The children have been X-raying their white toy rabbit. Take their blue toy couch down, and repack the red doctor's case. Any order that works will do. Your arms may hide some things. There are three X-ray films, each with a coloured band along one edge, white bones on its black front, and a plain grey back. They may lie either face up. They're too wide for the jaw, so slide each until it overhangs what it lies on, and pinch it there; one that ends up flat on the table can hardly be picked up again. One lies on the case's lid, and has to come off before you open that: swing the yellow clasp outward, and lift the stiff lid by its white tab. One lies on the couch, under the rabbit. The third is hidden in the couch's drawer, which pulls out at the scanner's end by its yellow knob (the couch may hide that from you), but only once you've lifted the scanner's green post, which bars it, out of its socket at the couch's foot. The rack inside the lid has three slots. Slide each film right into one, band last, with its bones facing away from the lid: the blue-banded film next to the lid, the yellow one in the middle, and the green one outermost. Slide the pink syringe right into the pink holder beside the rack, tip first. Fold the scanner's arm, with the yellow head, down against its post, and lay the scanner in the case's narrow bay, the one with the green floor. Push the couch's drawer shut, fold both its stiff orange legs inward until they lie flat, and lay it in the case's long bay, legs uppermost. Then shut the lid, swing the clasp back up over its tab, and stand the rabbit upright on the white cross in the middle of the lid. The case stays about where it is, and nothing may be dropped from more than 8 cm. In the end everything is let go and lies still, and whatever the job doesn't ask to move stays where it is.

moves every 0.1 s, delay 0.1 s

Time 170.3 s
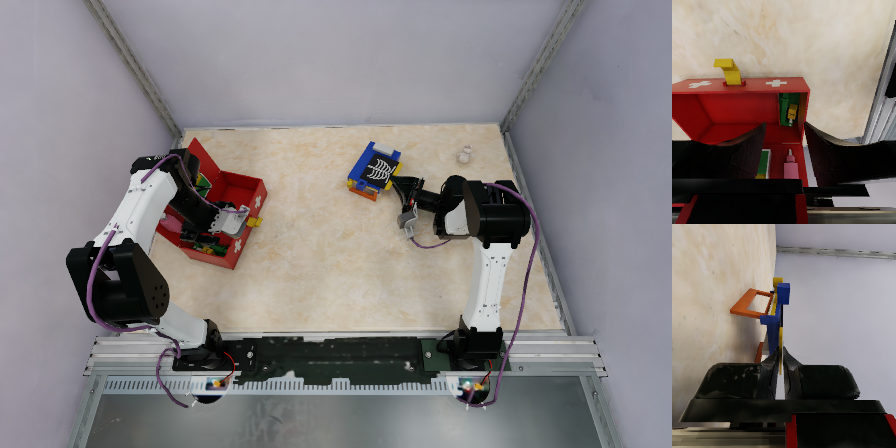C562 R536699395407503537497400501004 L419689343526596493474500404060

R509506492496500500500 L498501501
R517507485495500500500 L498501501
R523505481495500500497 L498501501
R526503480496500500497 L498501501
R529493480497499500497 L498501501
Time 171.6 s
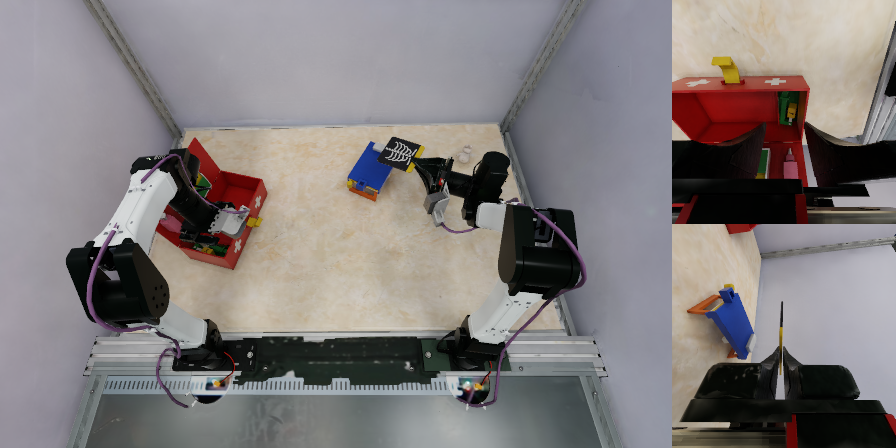C562 R544667387406503535503401517004 L419689343524597493474500404060

R461498507442511514497
R458509508442513513497
R456511509443514512497
R453517511444516511497
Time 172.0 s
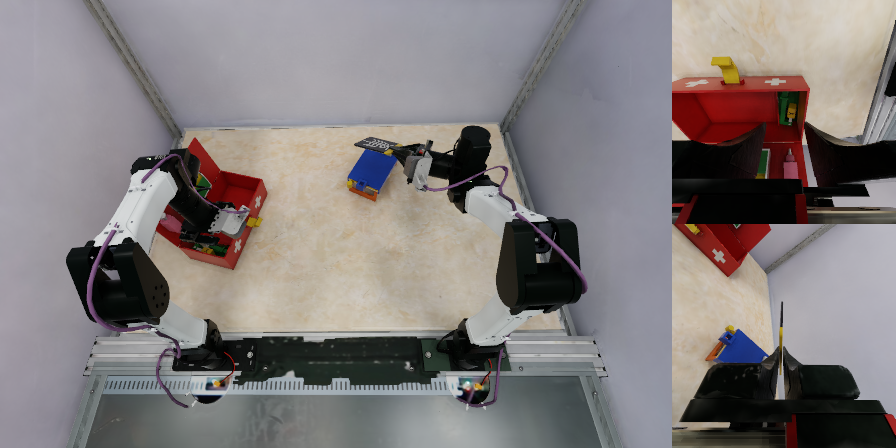C562 R528658388407508536515419557004 L419689343524597493474499404060

R451523513445517510497
R450530514445518509497 L509489504511497507500
R448536515445518509497 L519479507523493514500
R449537514445519508497 L526469508534488516500
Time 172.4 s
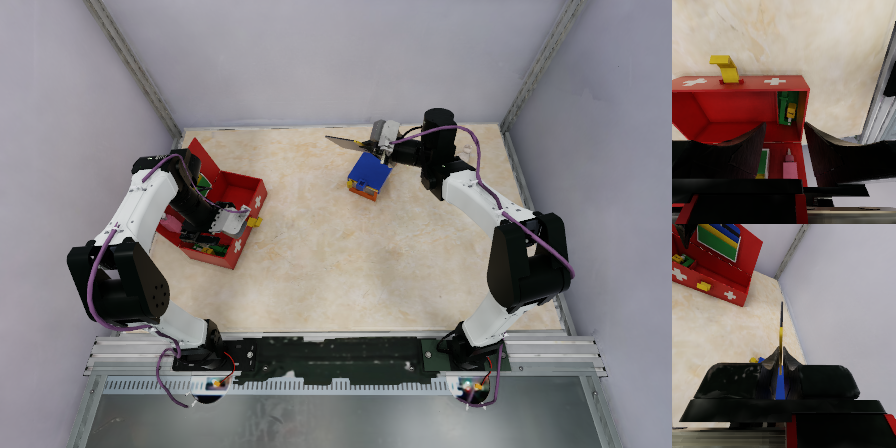C562 R510656389409515539528453584004 L420689343522597494475500403060

R448531512448519508497 L527459511541483515500
R447526511450519508497 L519458516544477507500
R446525510451518508497 L517462520544473502500
R446526509450518508497 L517466520543472494500
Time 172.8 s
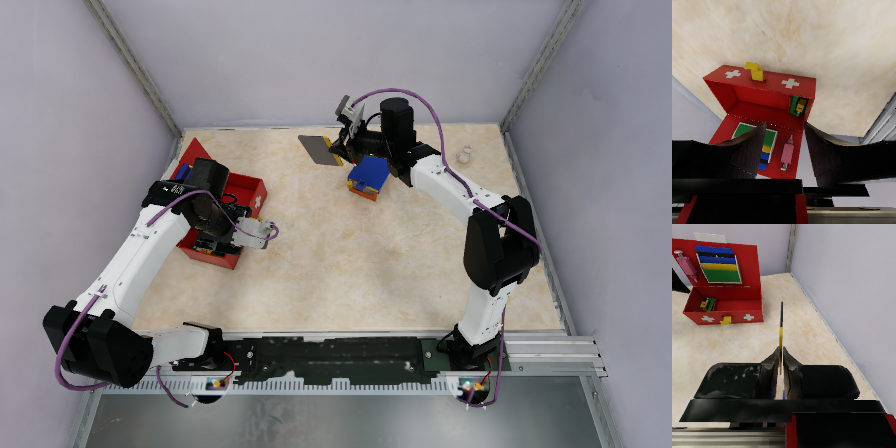C562 R491658390412525540541496591004 L430679341507596528480529406060

R446528508450518507497 L519462520544473488500
R448530505450518507497 L519459520544474481500
R450531502451518506497 L519456520544475475500
R454532498451519506497 L519458520541477471500
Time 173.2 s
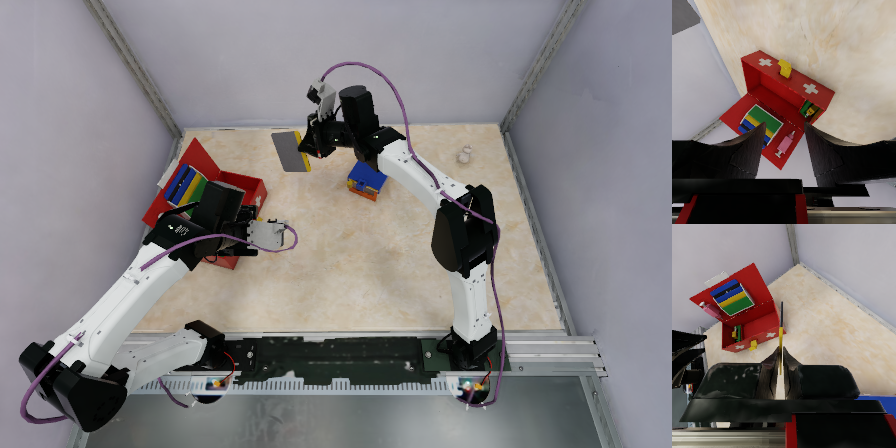C562 R472659392414533539550537578004 L436672342505580560500560420060

R456531495451519506497 L519459521538479468500
R461532491452520505497 L518463526535481466500
R465532488453521505497 L517467530533483465500
R471534482453523503497 L513481538526488472500
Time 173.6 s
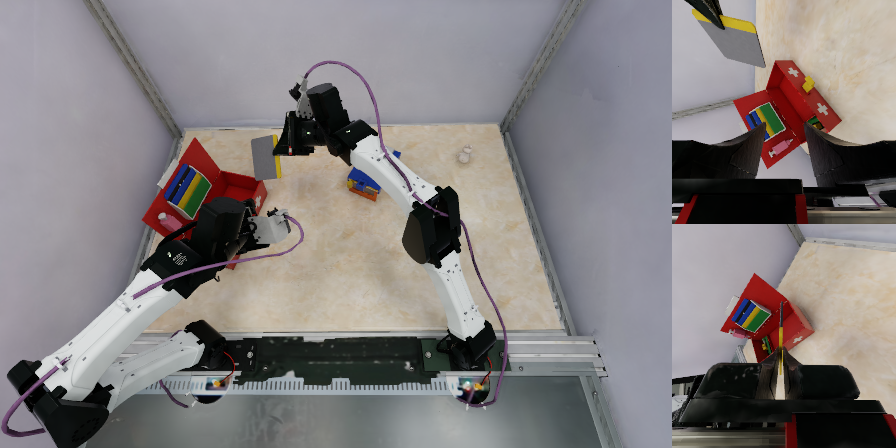C562 R457661390416541536554569548004 L441666345509559581528576441060

R476534479454524503497 L510492545519492478500
R483532474456525502497 L507495545515495484500
R489529471458526501497 L504495543513497488500
R493529473461525500497 L507493534512501491500
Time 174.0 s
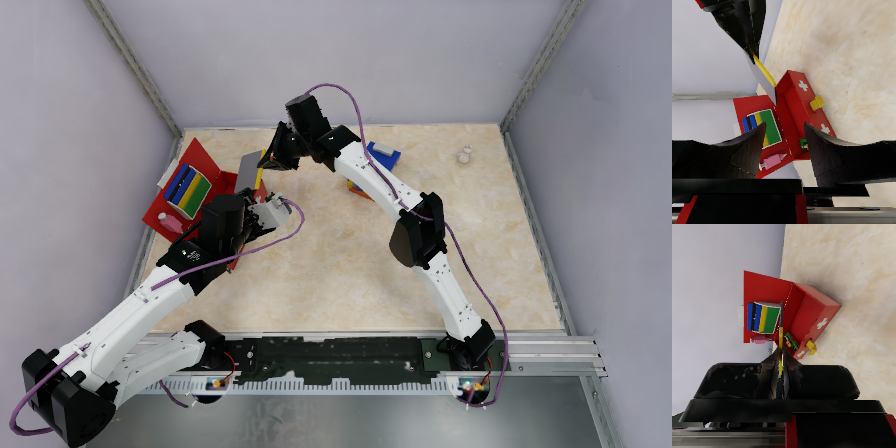C562 R449666381421552532556583505004 L441670354508549587544576452060

R496517474466524501497 L506486527513502493500
R498500482476521503497 L506480520513502494500
R500491488483517503497 L505481515512502496500
R499486498492512504497 L504483511510502496500
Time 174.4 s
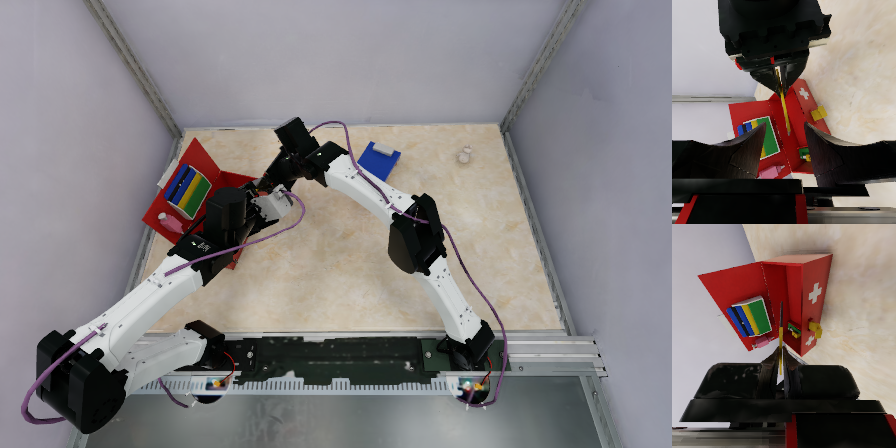C562 R446675372428564527555577467004 L442671360510547588547576454060

R497487504498507504497 L502485509510501497500
R499493506500505502497 L501483507509500497500
R499495505502503502497 L500481505509500496500
R499495505502502501497 L500480505509500496500
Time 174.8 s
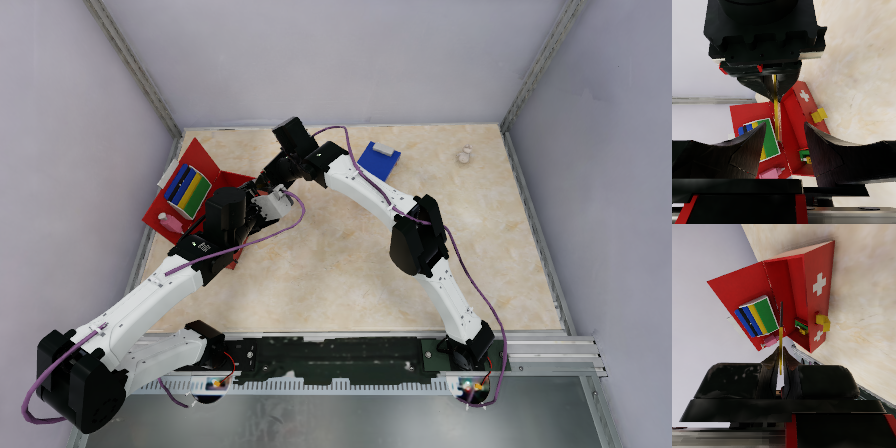C562 R446672371428563528550576458004 L443671360511546588547576454060

R499495504503502501497 L500480505509500496500
R500495504503501501497 L500480505508500497500
R500495505503501501497 L500481505508500497500
R500495504503501501497 L500481505508500497500
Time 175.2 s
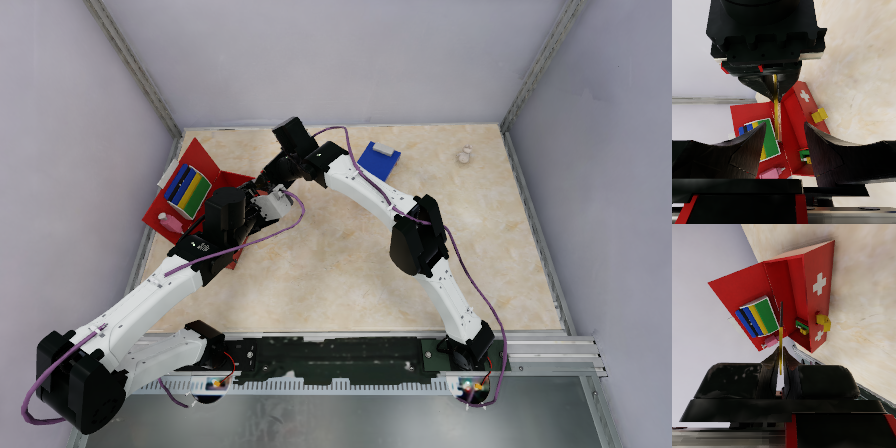C562 R446672372428563528550576458004 L443671360511546588547576455060

R500495504503501501497 L500481506508500497500
R500495505503501501497 L500481506508500497500
R500495505503501501497 L500481506508500497500
R500496505503501501497 L500481505508500497500
R500496505503502501497 L500481505508500497500
R500496505503502501497 L500481505508500497500
R500496505503502501497 L501482506508500497500
R500496505503501501497 L501483506508500497500
R500496504504501501497 L501483506508500497500
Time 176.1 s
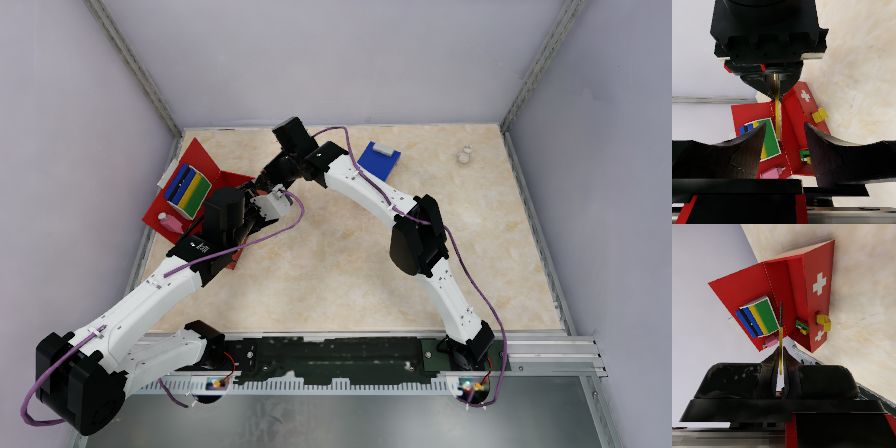C562 R446672372428563528549576457004 L443670360511546588547576455060

R500496504503501500497 L501483506508500497500
R500497504503501500497 L501483506508500497500
R500496503 L501483506508500497500
R500496503 L501484505507500497500
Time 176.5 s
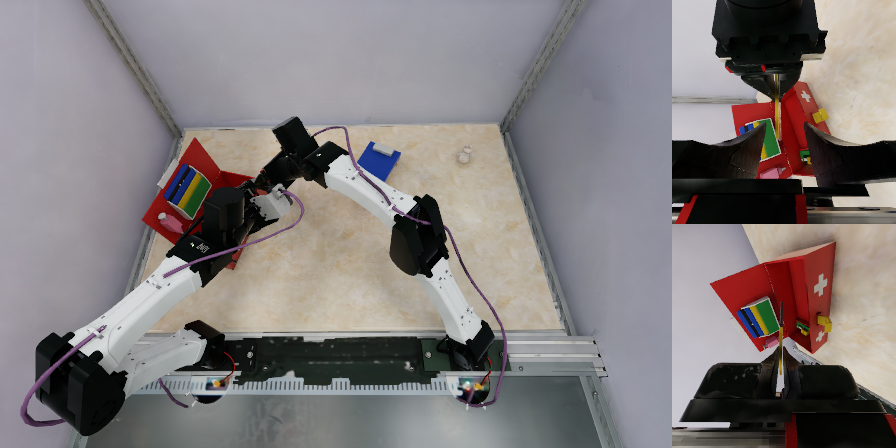C562 R445672372428563529549576458004 L443670360511545589547576456060

R500496502 L500488505505500498500
R500497502 L500493503503500499500
R500496502 L501497502
R500496502 L501497502
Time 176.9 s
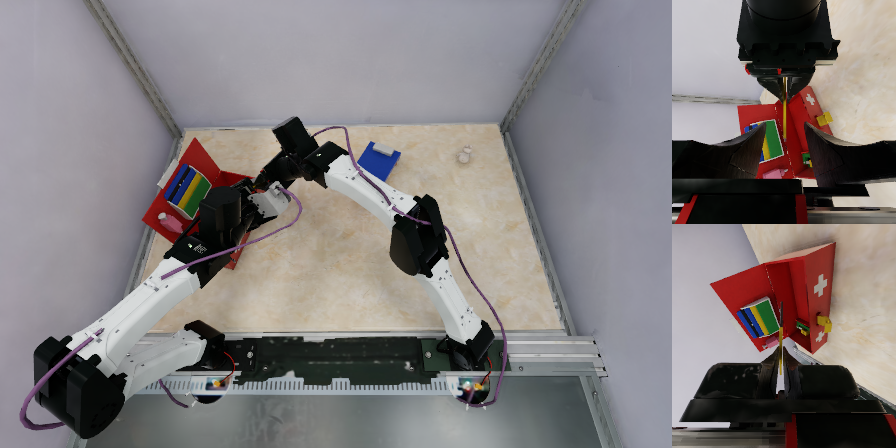C562 R446672372428563529549576458004 L442667361512541591549577459060

R500496502 L501497502
R500496502 L501497502
R500496502 L501497502
R500496502 L501497502
R500496501 L501498502
R500496501 L501498501
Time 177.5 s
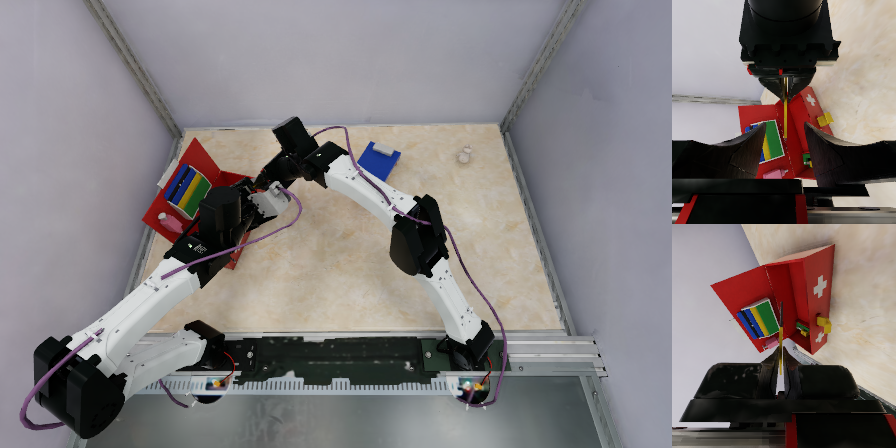C562 R446672373428563530549576458004 L442667361512540591549577459060

R500496501
R499496500
R499496500
R499496500
R499496500
R499496500
R499496500
R500496500 L501500501500500500460
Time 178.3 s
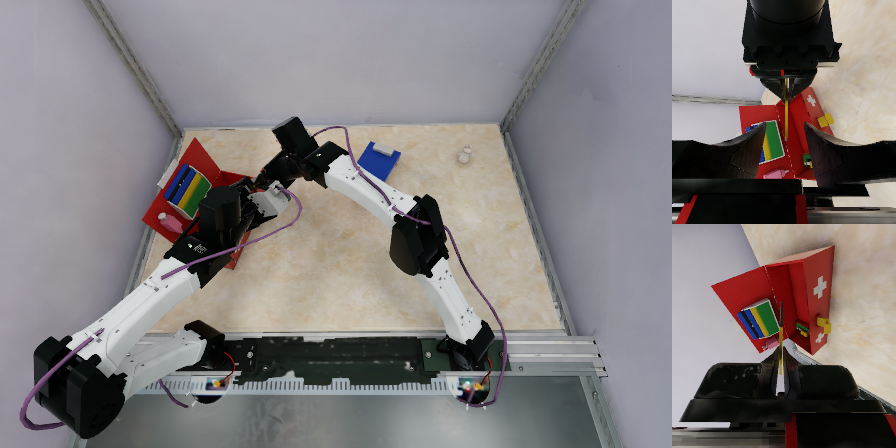C562 R446672373428563530549576458004 L443666361512540591549577460060

R500496500 L501500501500500500460
R500497500 L501500501500500500460
R500497500 L501500500500500500479
R501498500 L501500500500500500483
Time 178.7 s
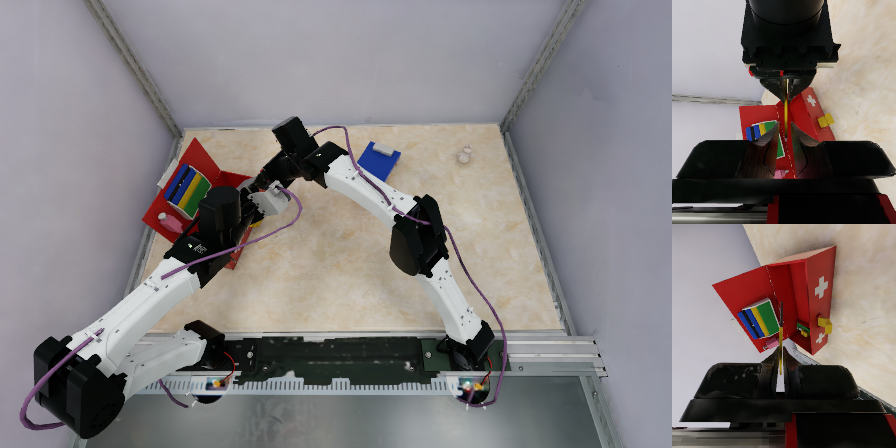C562 R445672373428562531549577459004 L443666361512540591549577460011

hold
hold
hold
hold
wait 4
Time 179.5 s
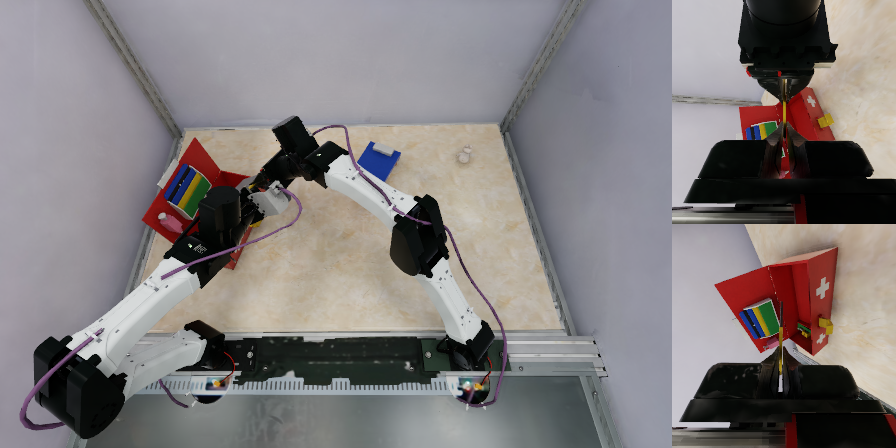C562 R445671373428562531549577459004 L443666362512539591549577460004

hold
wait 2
R500502499499500500537 L498502500
R501502499499499500537 L498502500500499500497
R501502499499499500531 L498502500
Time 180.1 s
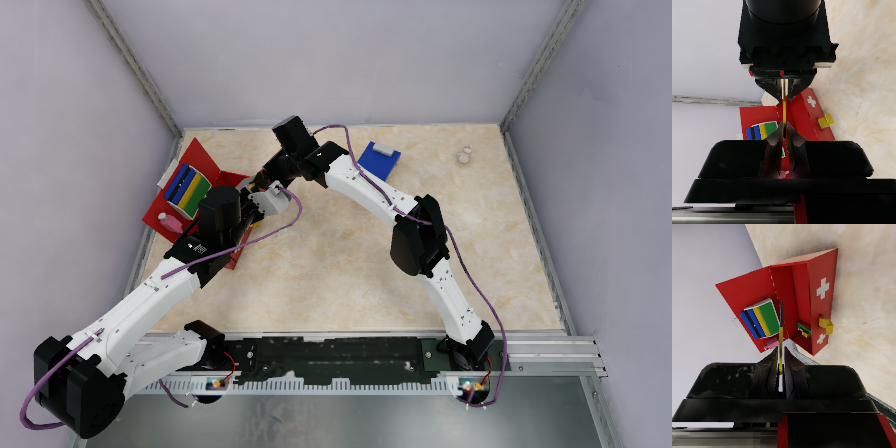C562 R446670373428562532548578460023 L443666362512539591549578460004

R500505499
R517501499497499498500
R534496498495499497500
R548488497497499497500
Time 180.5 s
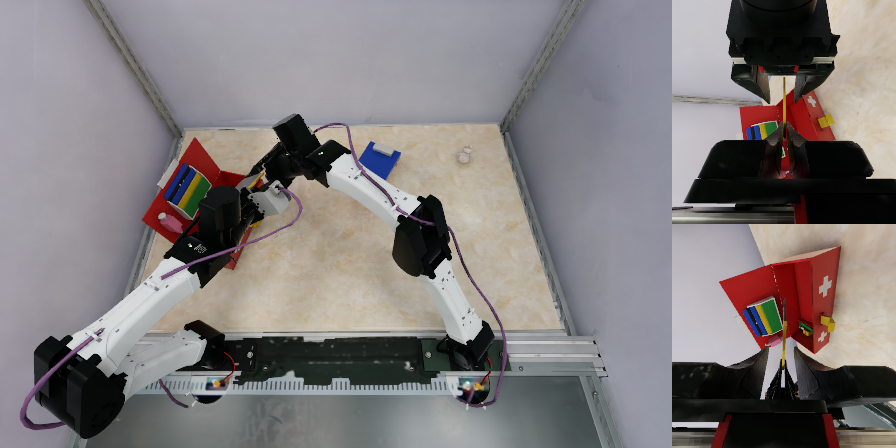C562 R447669372427561531549578460040 L443666362512539591549578460004

R555479498501498497500
R556486504514497494500
R551497507525494489500
R544514505532491484500 L485486504493496489497
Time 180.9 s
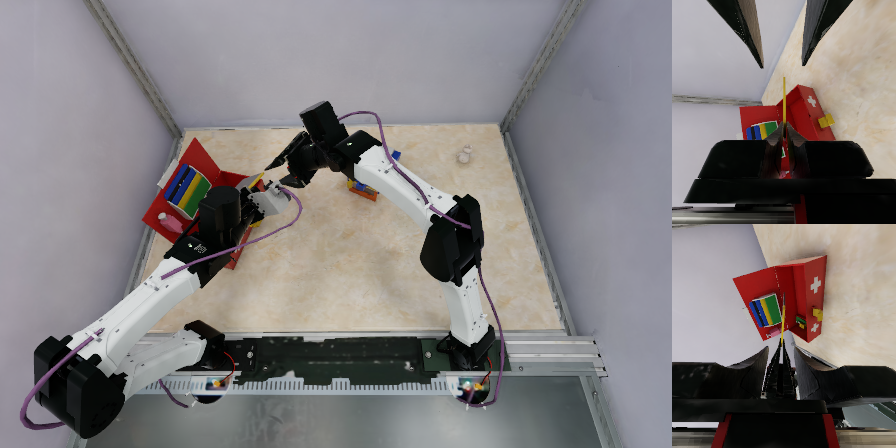C562 R463659370428560534550580466040 L443666362512539591549578460004

R540520510536490481500 L470471509486494478497
R540521513538490479500 L458456512481491469497
R541518515539490478500 L461450510479493463497
R543514518540491476500 L471463502475497460497
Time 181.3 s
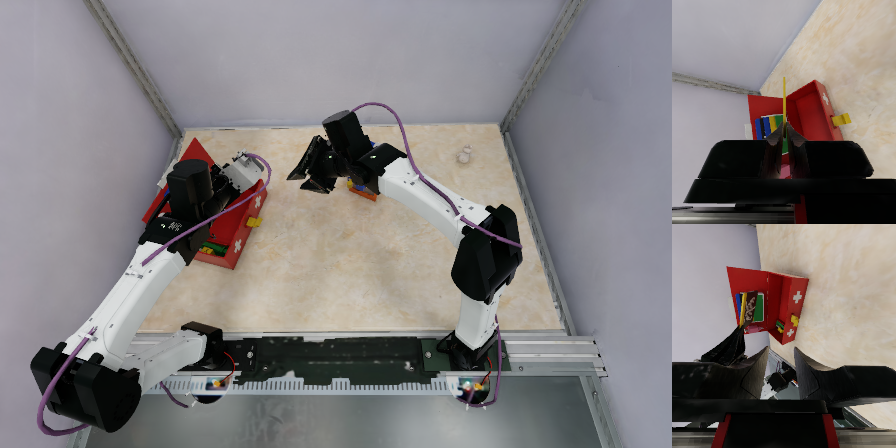C562 R476661367432558544564577498040 L429654367507542590567565464004

R545512520540492475500 L477476497471500458497
R545513522539493473500 L477483494470501457497
R545515523537494472500 L477483493472500455497
R544518528536495470500 L477496491477500459497
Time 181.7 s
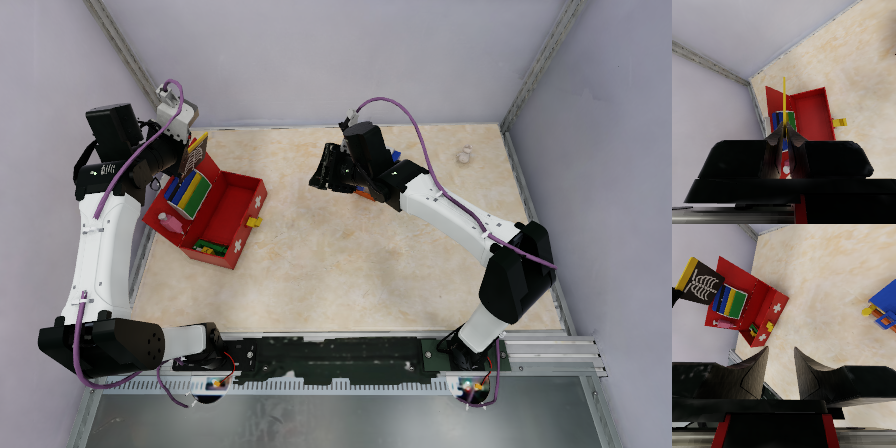C562 R489662367437552558576557531040 L412640374515553584588531465004

R544519532536496469500 L478509490482500464497
R541529542534497467500 L490526483485501472497
R538537550532497466500 L498530481489502479497
R526538546531497465500 L506520484494503485497
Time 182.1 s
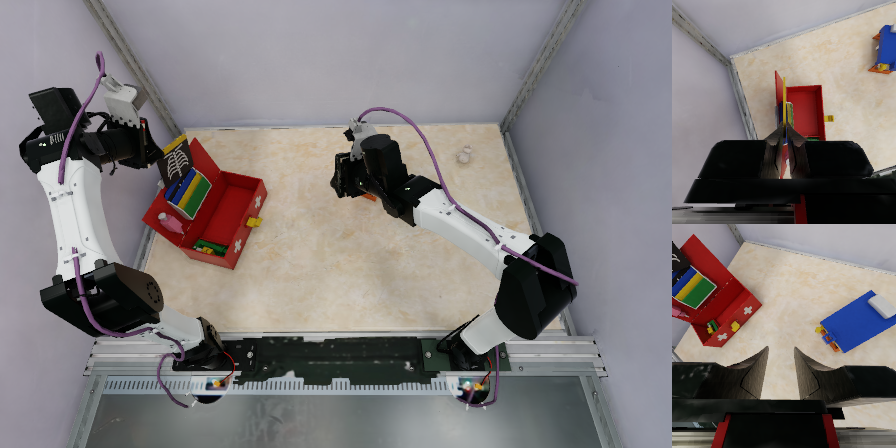C562 R501666372446546570583522551040 L398644375524560577595500470004

R516539539530497464500 L507516486496502489497
R507543529528499462500 L506504490498502493497
R503543522527500462500 L508503491498502495497
R499541515526501461500 L508498493499502497497
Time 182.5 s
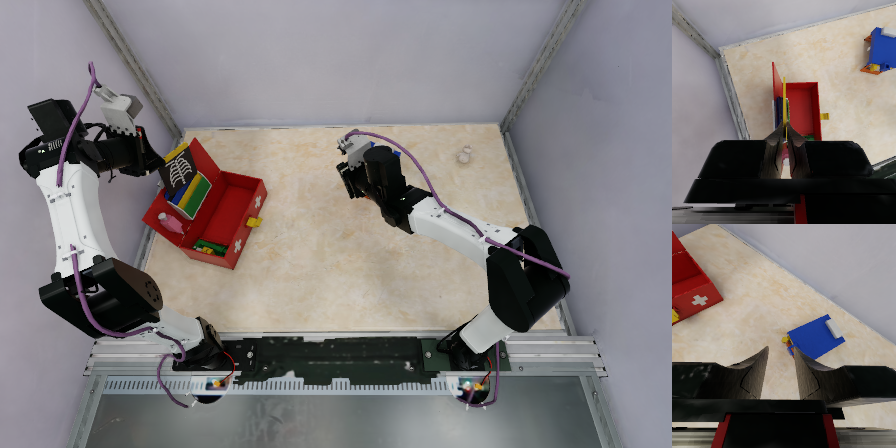C562 R507673381456538581581480554040 L398648373528559575595493470004

R500539511526503461500 L506494496501502500497
R501537509526505461500 L506494496
R502537506526506461500 L506494495
R501537503524508460500 L506494495
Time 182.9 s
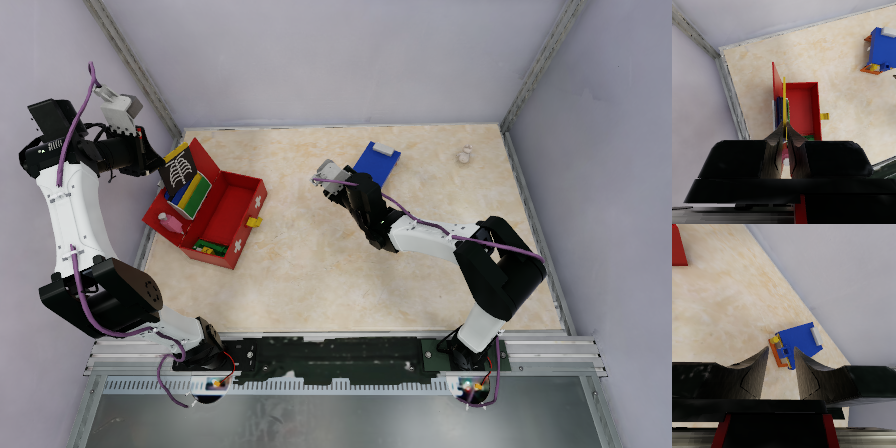C562 R504682381465530589565440546040 L398648373528559575595493470004

R501537500523510460500 L506494495
R498531500522512461500 L506494495
R497526500522513462500 L506494495
R500527500519515464500 L506494495
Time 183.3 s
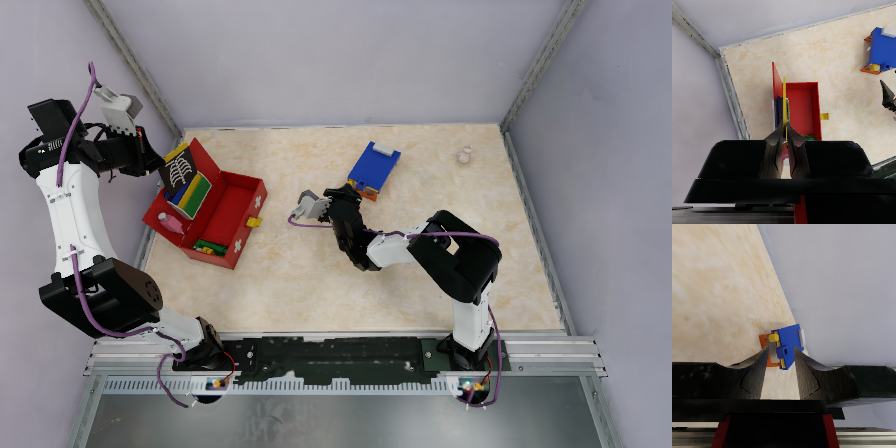C562 R501691380477520595538412528040 L398648373528559575595493470004

R501526502516515466500 L505494495
R507523512512515474500 L505495496
R513522520509513480500 L504496496
R514520521506511487500 L504497496
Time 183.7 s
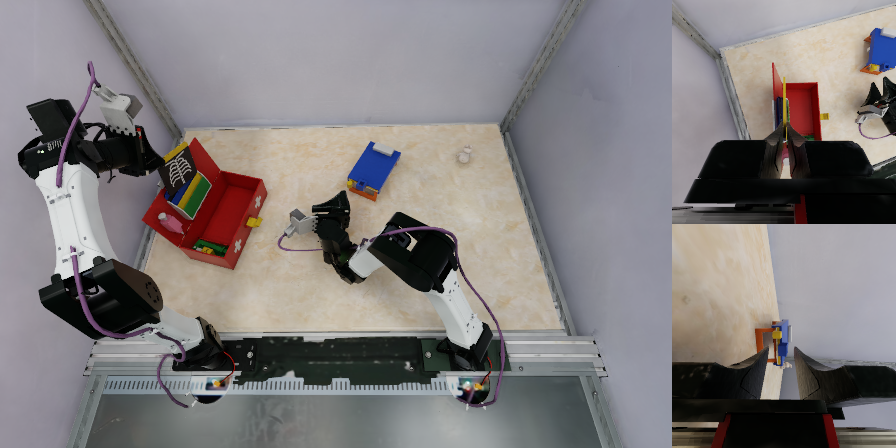C562 R500698380490510599509401511040 L398647373528559576595493470004

R512520518503508491500 L504497496
R511520513501506494500 L504497496
R508520509500505496500 L504497496
R504518502499502497500 L504497496
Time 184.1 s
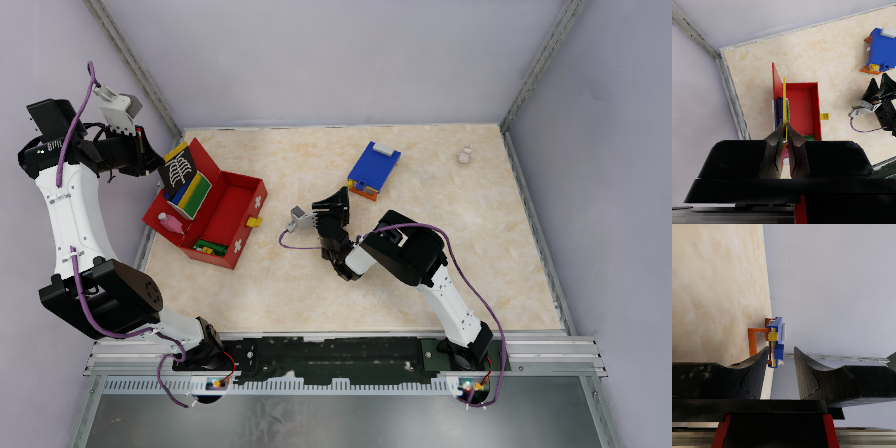C562 R502697384495505600502400505040 L398647373528559576595493470004

R502518498498501497500 L504497496
R502519498498501497500 L504497496
R504520499497502497500 L504497496
R505520500497502498500 L504497496
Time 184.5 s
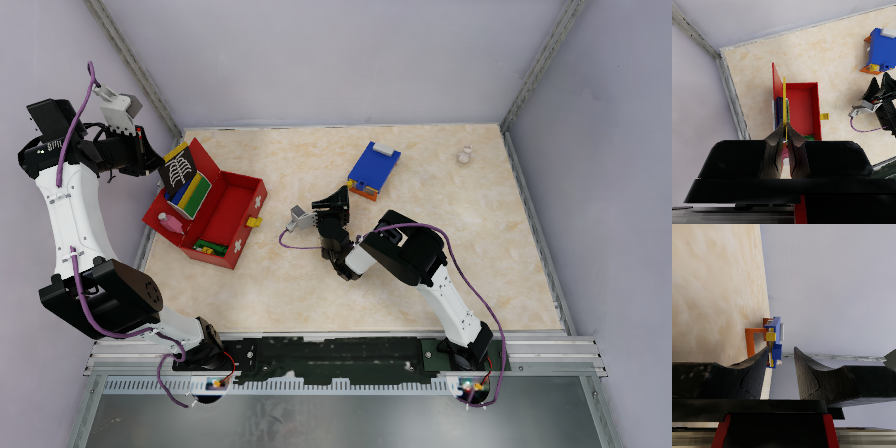C562 R502697384495504600502400504040 L398647373528559576595493470004

R505521500497502498500 L505497497
R505521500497502498500 L504498497
R505521499497502498500 L504499498
R505521499497502498500 L503499498
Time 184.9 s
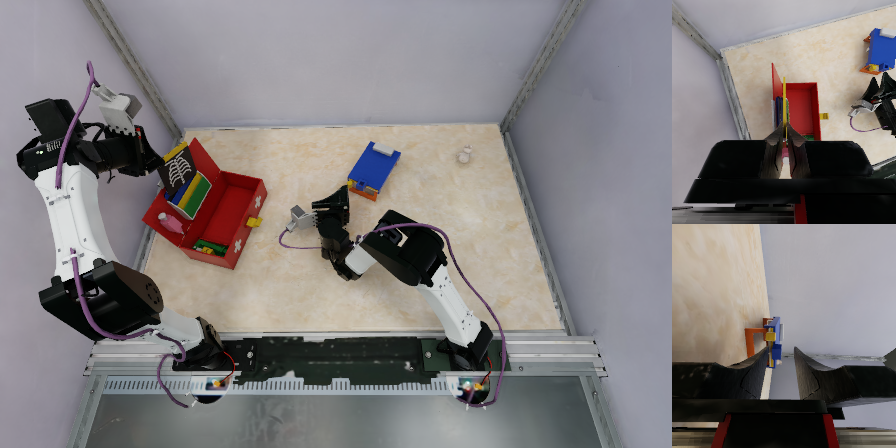C562 R502697384495504600502400504040 L398646372528559576595494470004

R505521499497502498500 L503499499
R505521500497502498500 L503499499
R505521500497502498500 L502499499
R504520500497502498500 L502499499
R504520499497502498500 L502499499
R504520500497502498500 L503499499
R504520500497502498500 L503499499
R504520500497501498500 L503499499
R504520500497501498500 L502499500
R500500500500500500500 L500500500500500500497
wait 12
R500500500
hold
hold
hold
hold
hold
hold
R501505491497500502500
R501510482494499504500
R503515493495501502500
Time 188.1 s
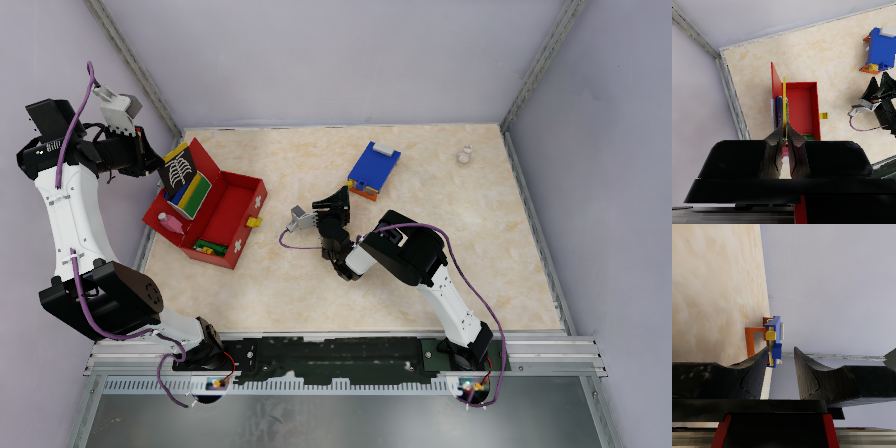C562 R502697383495505600502400505040 L398647372528559576595493470004

R502517508498503499500
R503518517500504497500
R503520518500504496500
R504519509499502495500
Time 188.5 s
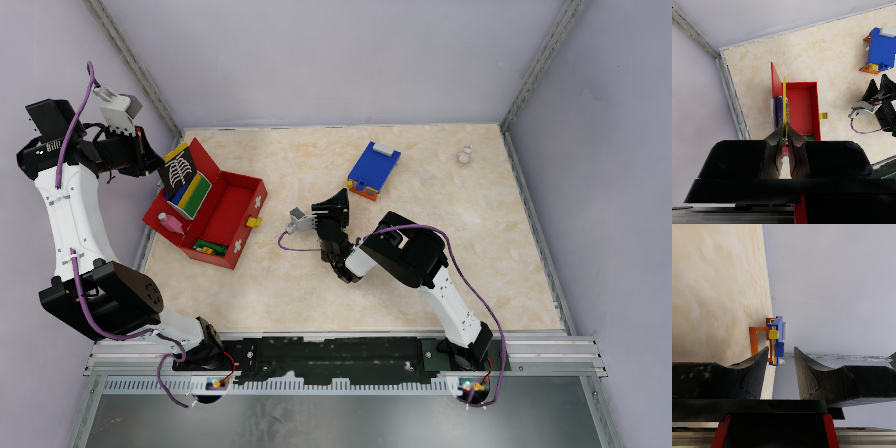C562 R501698382495506600504400506040 L398647372528559576595493470004

R503512501499501495500
R500507499
R501507500
R503508500
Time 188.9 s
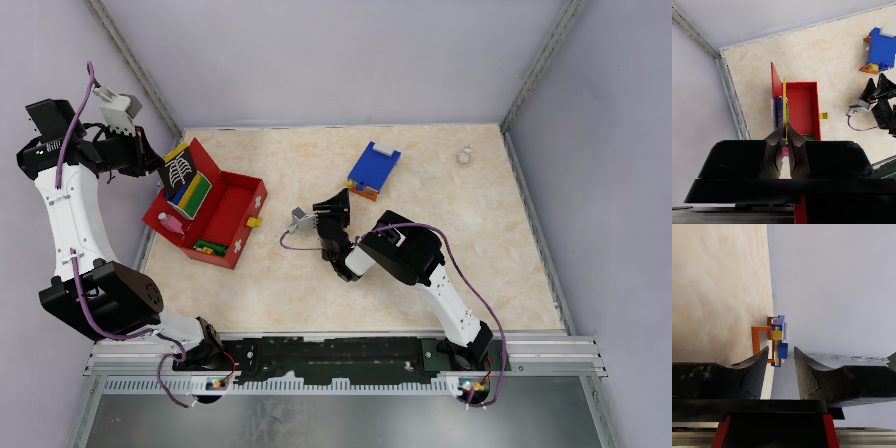C562 R502700383496506600501400506040 L398647372528559576595493470004

R503508500
R503508501
R502508500
R503508500
R503508501
R503509500
R503509500
R503509500
R502509501
R503509501
R503509500
R502509500
R502509500
R503509500
R503509500
R502509500
R502509500
R503509500
R503509500
R503509501
R502509500
R503509500
R503509500
R502509500
R502509500
R503511511500500499500 L495500499500499500497
R504512522500499499500 L490500498500497500497
R506514528500498498500 L486500497500496500497
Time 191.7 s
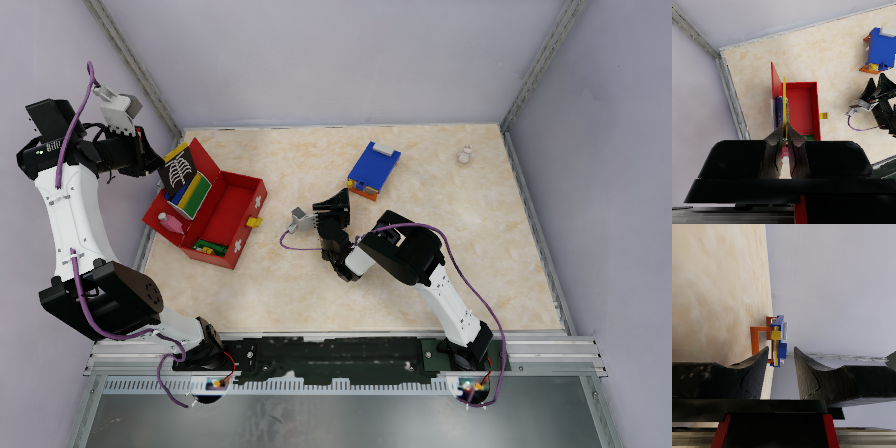C562 R502699384496505600501400506040 L398647372528559576595493470004

R506516531498498497500 L483500496500495500497
R505515529498498497500 L486500496500496500497
R500513527498498497500 L491500498
R496513519498497497500 L493500499
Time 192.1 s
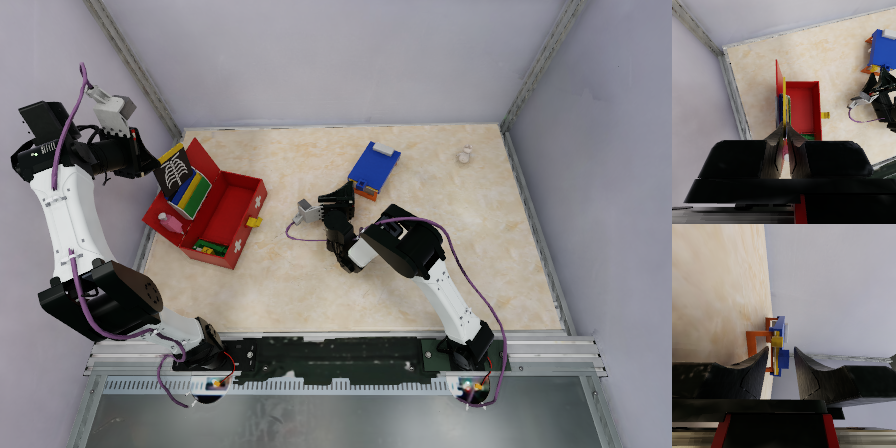C562 R506700391498505600502400505040 L396647371527559576596493472004

R495515512497497496500 L493500499
R498514504497498496500 L494503498501498501497
R500511500498499497500 L494505496503498500497
R501511500498500497500 L494509496503499499497
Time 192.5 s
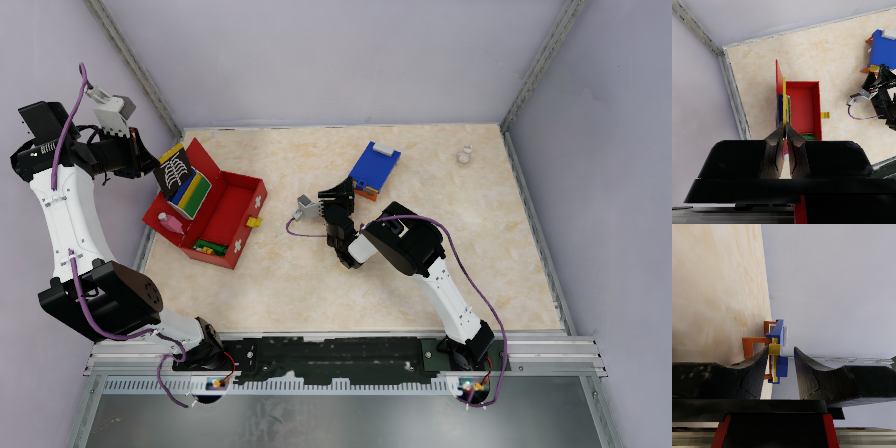C562 R506700394496504600502400504040 L396647371527559576596493472004

R501511501498500497500 L494512498503500498497
R502512501498500497500 L494509503503500499497
R501511501498500497500 L495508505
R501511501498500498500 L497510511500500500497
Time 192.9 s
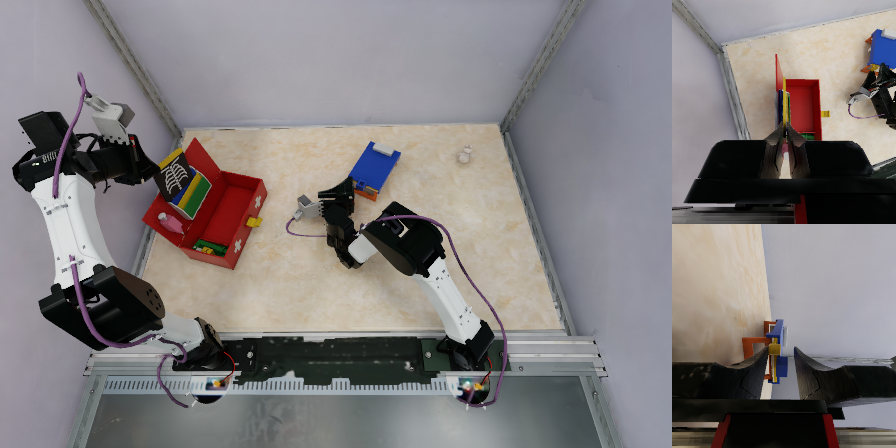C562 R506700394496504600502400504040 L395649369527558577596491473004

R501511501498500498500 L497514516499500500497
R502511502498500498500 L498507520500499501497
R501511502498500498500 L496501524502499502497
R501511502498500498500 L495501521
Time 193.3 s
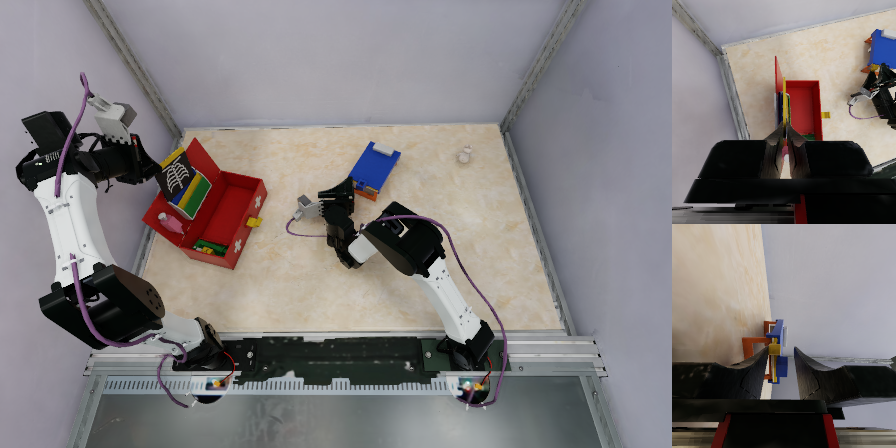C562 R506700394496504600502400504040 L396649370528557577595492471004

R501511502498500498500 L493499517501497502497
R501512502498500498500 L493504506504497499497
R501511502498500498500 L494508500507497497497
R500511501498499498500 L495512497509497496497
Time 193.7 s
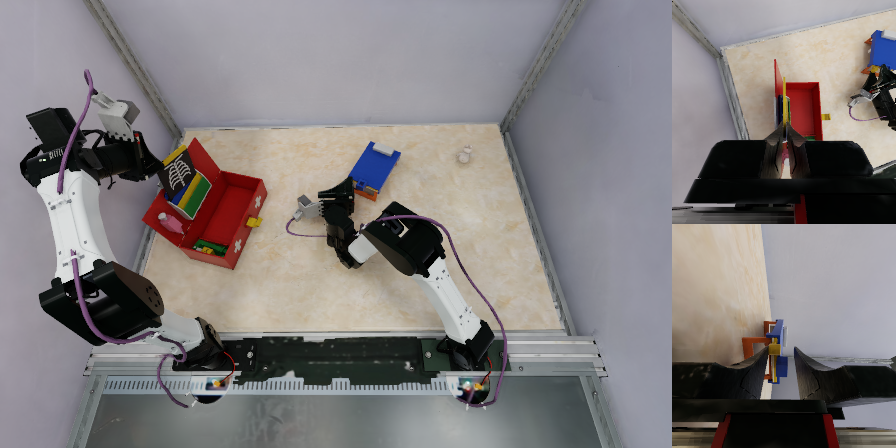C562 R506700394496504600502400504040 L396650372528557578595492471004

R500511501498499498500 L496511497511498495497
R500511501498499498500 L496508499512499495497
R500511501498500498500 L497509499511499494497
R500511500498500498500 L497511499510499494497
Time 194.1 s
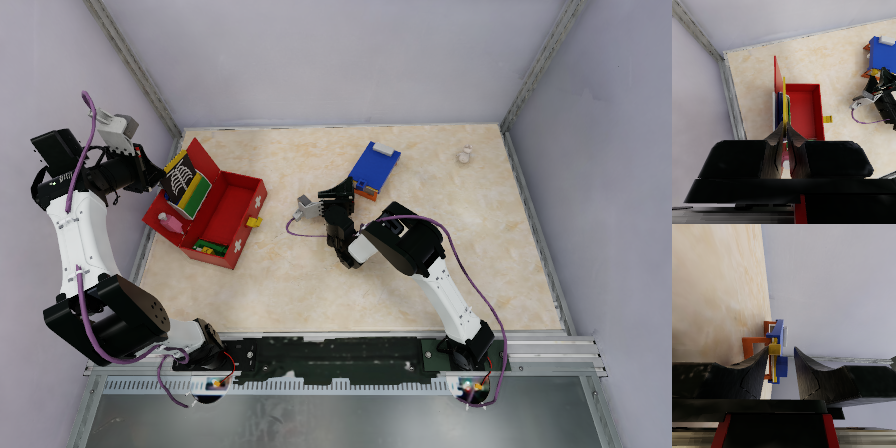C562 R506700394496504600502400504040 L396653369528549583596492472004

R500511500498500498500 L498512498509499495497
R500510501 L499513498508499495497
R501510501 L499514498508499495497
R501510501 L499516498507500495497
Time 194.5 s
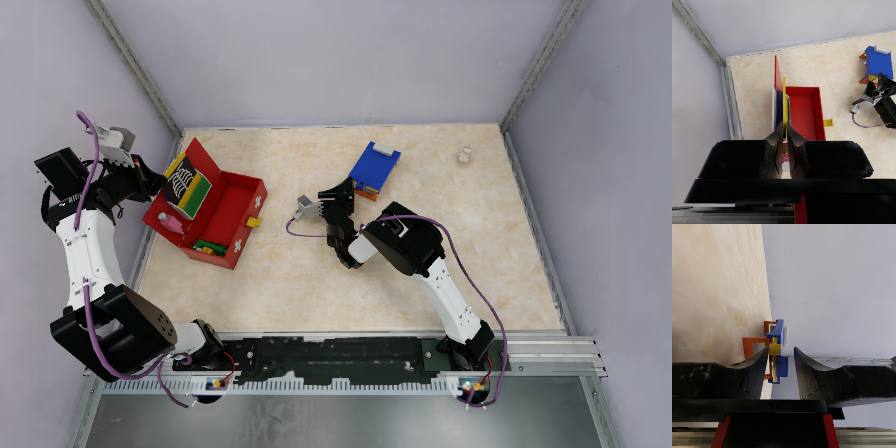C562 R506700394496504600502400504040 L396656367528540587596492473004

R500510501 L500518497507500495497
R500510501 L500516499504501495497
R500510500 L500514501502501496497
R500510500 L500513503499501496497
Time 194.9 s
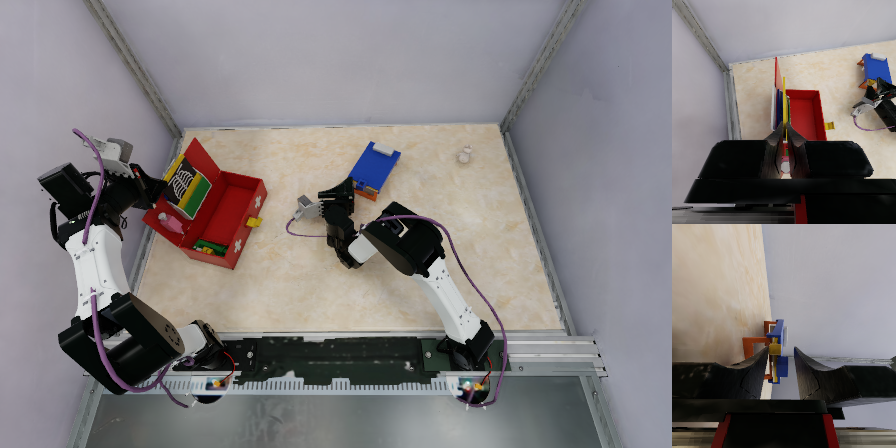C562 R506700394496504600502400504040 L396657365527533590596492474004

R500510501 L501513503499501497497
R500510501 L499513504498501496497
R501510501 L498513506497501495497
R500510501 L498513506497501495497
R500510501 L498513506497501495497
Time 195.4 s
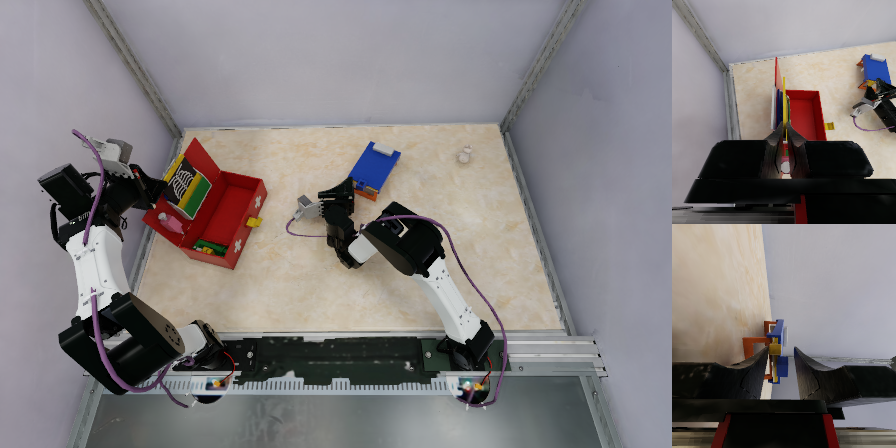C562 R506700394496504600502400504040 L396657365528533590596491474004

R500510500 L499513505497501496497
R500510500 L499512505497501496497
R500510501 L499512505497501496497
R500510501 L498512505497501496497
R500510501 L498512505497501496497
R500510501 L498512505497501496497
R500510501 L499512505497501496497
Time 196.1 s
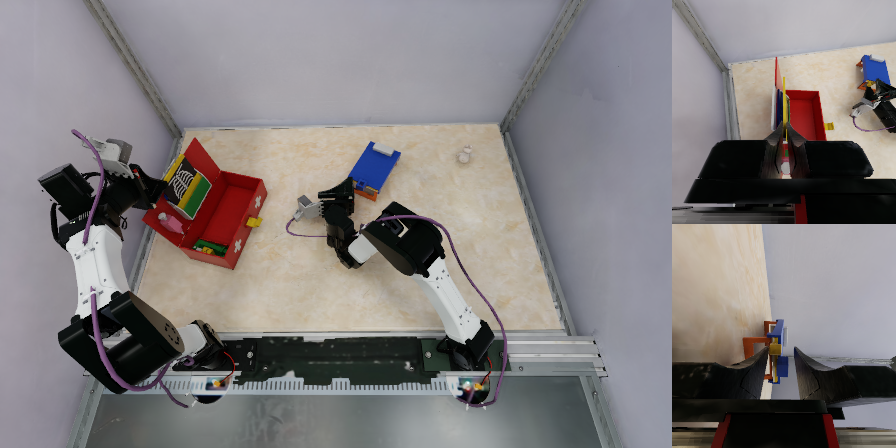C562 R506700394496504600502400504040 L396657365528533590596491474004

R500508501 L499512505497501496497
R500505501 L499511504497501497497
L498509503
L498508503
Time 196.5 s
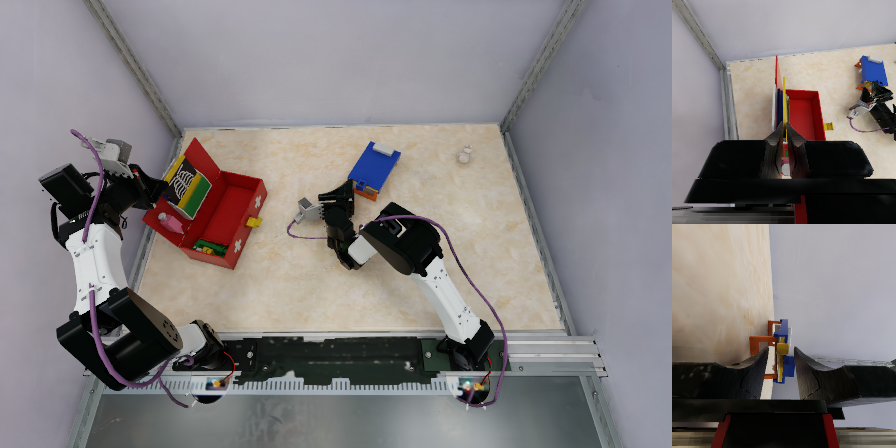C562 R506703394497506600500400506040 L395658366529533590596488474004

L498508502
L498508502
R500498501 L498508502
L499508503
R500498501 L499508503
L499508502
R500498501 L498506502
R500498501 L499505502
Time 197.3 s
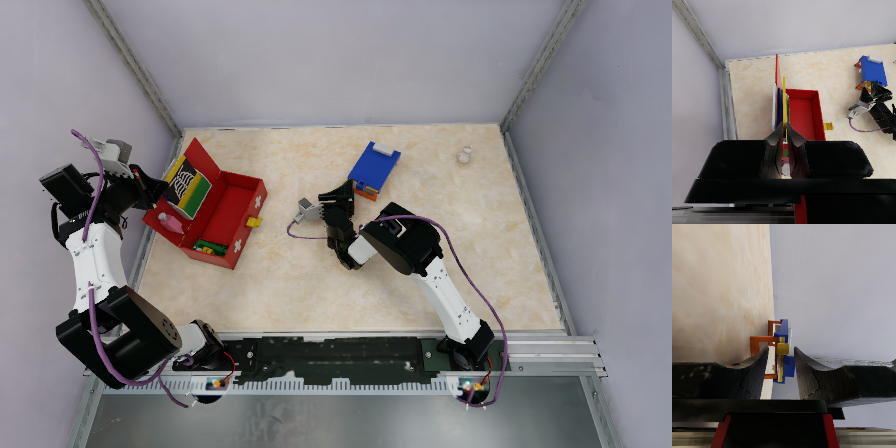C562 R506703394497506600500400506040 L395659366529533590596487474004

R500498501 L498505502
R499498501 L499505502
R499498501 L499505502
R499498501 L499505502
R499498501 L499505502
R500498501 L499504502
R500498501 L499504502
L499503502
L499501501
hold
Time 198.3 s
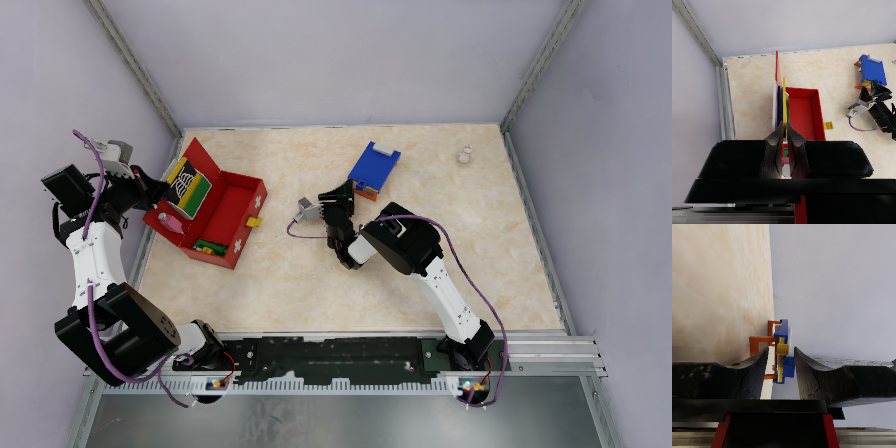C562 R506703394497506600500400506040 L395661366530534589595486474004

hold
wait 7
R499499500500500500460 L498499501501500502514
R499498500500499500460 L498498502502500502507
R499498500500499500475 L498498501502500502506
